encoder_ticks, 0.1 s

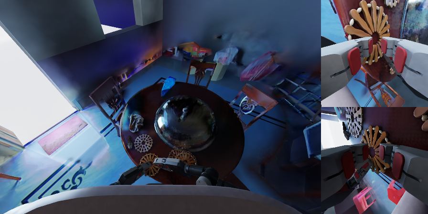R joints -103 100 -135 67 14 -21 -131, 315 19 40, 29 68 -67, -29 -61 -74, 33. L joints -55 -100 123 -77 11 7 -67, 293 86 26, 51 -54 -67, 43 -51 74, 32. Torso joints 265. Base. Camera 79 -1 950, 66 0 -75, 0 -100 1
870,3181,508,2807,2211,1806,558,33,1426,911,3444,1176,2178,2125,1283,32,265,0,0,2048

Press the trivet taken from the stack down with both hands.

880,3183,506,2784,2224,1822,551,35,1426,911,3444,1178,2178,2123,1284,33,265,0,0,2048
